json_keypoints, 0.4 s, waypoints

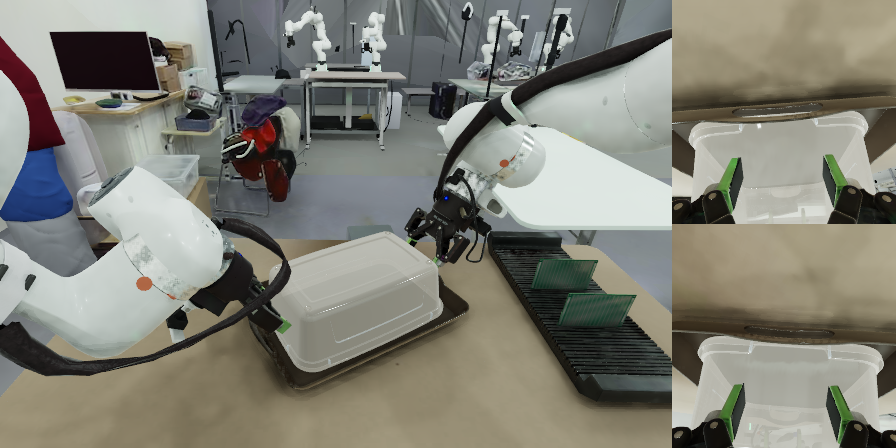R 616 -148 68, -24 49 -84, -86 -51 -5, 74. L 453 131 63, 32 -47 -82, 86 50 5, 74. Camera -51 24 515, 88 1 -47, 1 -100 1
{"right": {"points": [644.4, -207.3, 168.8, 656.3, -124.4, 70.8, 575.4, -171.9, 65.8]}, "left": {"points": [415.0, 187.2, 161.6, 493.8, 154.9, 64.9, 412.7, 107.4, 60.4]}}

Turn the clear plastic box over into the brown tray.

{"right": {"points": [646.1, -209.3, 167.1, 654.4, -123.9, 71.0, 574.1, -172.1, 66.9]}, "left": {"points": [408.2, 195.1, 161.2, 487.3, 161.6, 65.4, 407.2, 114.2, 61.1]}}
